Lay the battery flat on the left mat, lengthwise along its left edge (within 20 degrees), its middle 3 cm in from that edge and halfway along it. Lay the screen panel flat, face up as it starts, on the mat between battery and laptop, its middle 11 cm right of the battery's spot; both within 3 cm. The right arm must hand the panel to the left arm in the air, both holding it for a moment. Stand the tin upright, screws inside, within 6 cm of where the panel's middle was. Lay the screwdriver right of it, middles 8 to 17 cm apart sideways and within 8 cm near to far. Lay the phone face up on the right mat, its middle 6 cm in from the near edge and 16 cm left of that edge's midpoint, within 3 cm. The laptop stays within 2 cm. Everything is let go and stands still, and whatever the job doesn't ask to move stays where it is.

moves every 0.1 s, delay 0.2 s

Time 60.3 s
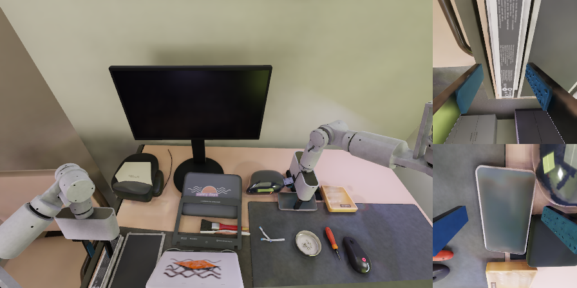C543 R576688365501600501502499600093e612578315 L403684310499596474600500497053e373626274 E500543

L501493511
L500498504
hold
hold
hold
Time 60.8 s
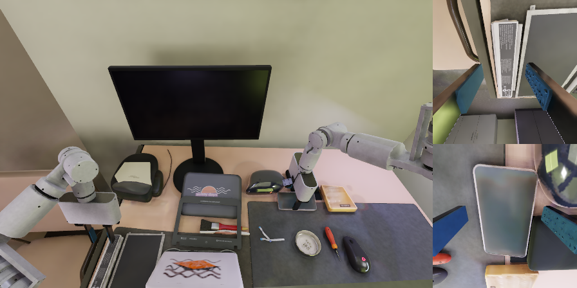C543 R576690365500600501502499600093e611580315 L403679318499597474600500496053e375621281 E500543

R500506501500499500500
R499512502
R499516501
R499516500500499501500
R499513500
R499509500
R499504500500500500460
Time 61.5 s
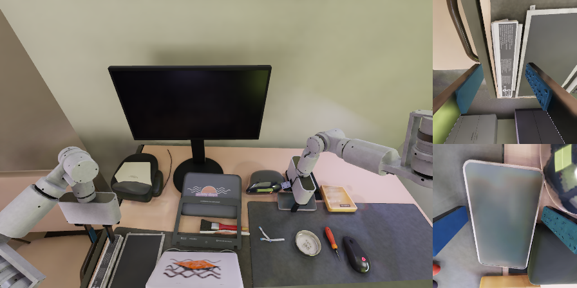C543 R576696366500600501500499600093e608584315 L403679318499597474600500496053e375621281 E500543

R500501500500500500460
R500500500500500500460
R500500500500500500460
R500500500500500500460
hold
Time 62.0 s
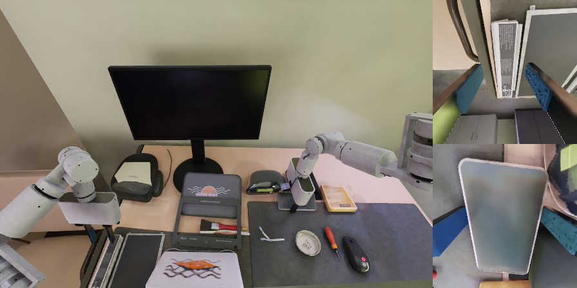C543 R575697366500600501500499600087e607585314 L403679318499597474600500496053e375621281 E500543

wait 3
R500495499
R500489497
R500478491
R499470485
R498474473
R497482462
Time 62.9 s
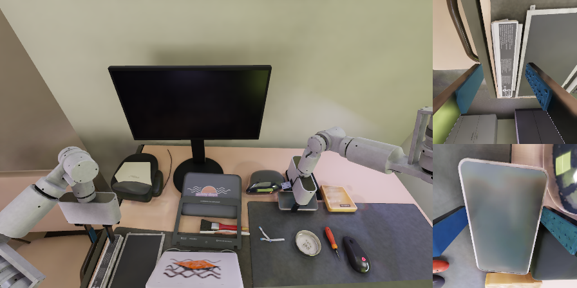C543 R575691363499600501500499600087e613581314 L403679318499597474600500496053e375621281 E500543

R497491453
R496497448
R495500447500500499490e521502491
R495500448e517506491
R495500447
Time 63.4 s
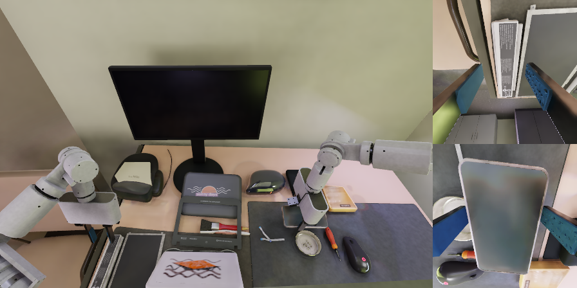C543 R573685339500600501501499600087e626572313 L403679318499597474600500496053e375621281 E500543

R495500445
R494500445500500500490
R493500445
R494500446e499513498
R494501447e495516499
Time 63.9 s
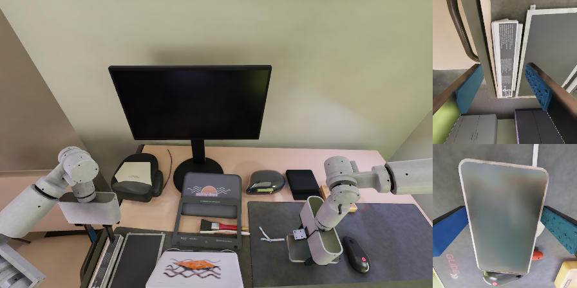C543 R570685311500600501503499600087e631574310 L403679318499597474600500496053e375621281 E500543

R494505451
R494508455499500500490
R496518466
R497526476
R498523486
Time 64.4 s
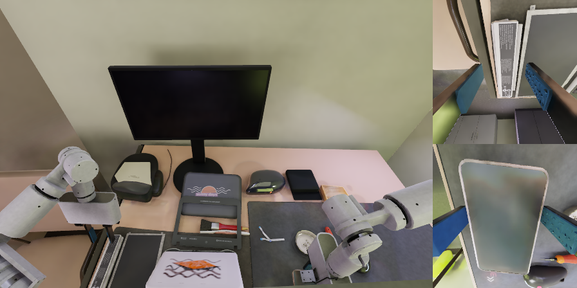C543 R568688285500600500503500600087e627583310 L403679318499597474600500496053e375621281 E500543

R499517492
R500511496
R500507498e494499503
R500503500500500500514e494496505
R499500501501499500507
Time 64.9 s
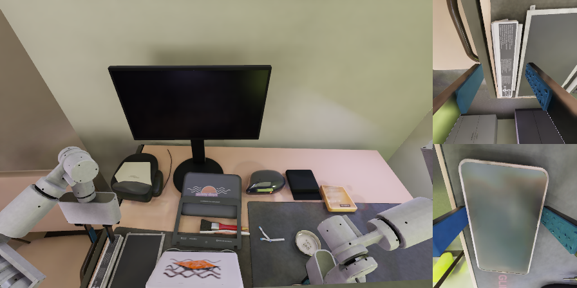C543 R568697279500600500502500600087e625591307 L403679318499597474600500496053e375621281 E500543

R500500500500500500505
hold
hold
hold
hold
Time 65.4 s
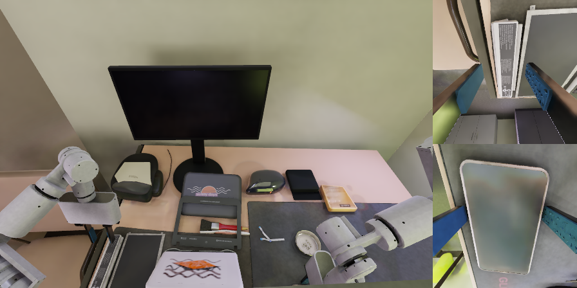C543 R568697279500600500503500600094e624590309 L403679318499597474600500496053e375621281 E500543

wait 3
R500493500
R500486501
R501477508
R501471515
R502469524
R502469530
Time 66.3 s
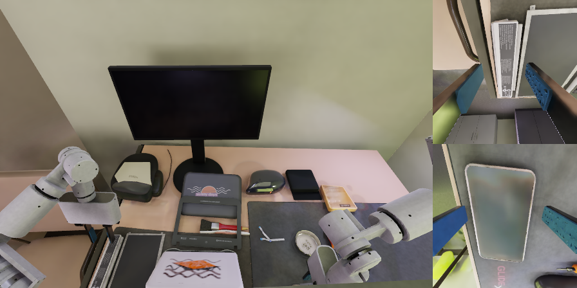C543 R568690281500600500503500600094e625584310 L403679318499597474600500496053e375621281 E500543

R502476525e505467505
R502482519e502472504
R501490510
R500497503
hold
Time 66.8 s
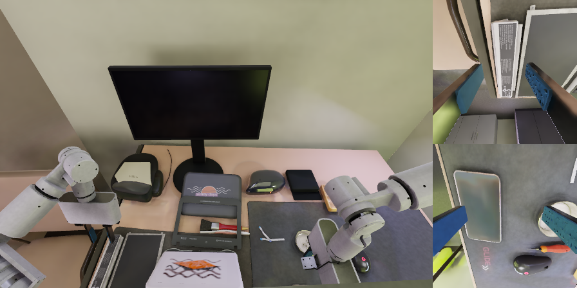C543 R568678293500600500502500600094e627570313 L403679318499597474600500496053e375621281 E500543

hold
hold
hold
hold
hold
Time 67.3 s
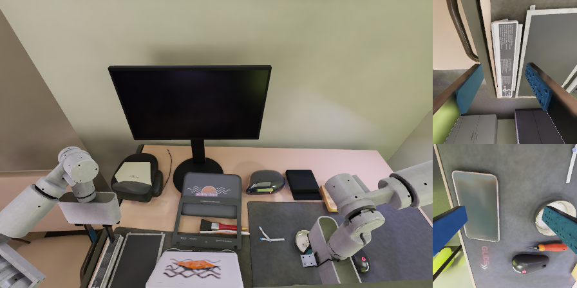C543 R568677293500600500503500600094e627569313 L403679318499597474600500496053e375621281 E500543

hold
hold
hold
hold
hold
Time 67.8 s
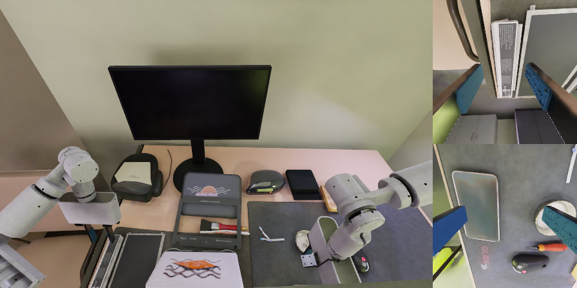C543 R568677293500600500503500600094e627569313 L403679318499597474600500496053e375621281 E500543

hold
hold
hold
hold
hold
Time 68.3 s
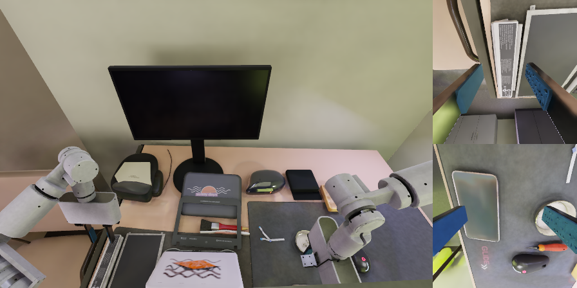C543 R568677293500600500503500600094e627569313 L403679318499597474600500496053e375621281 E500543

done
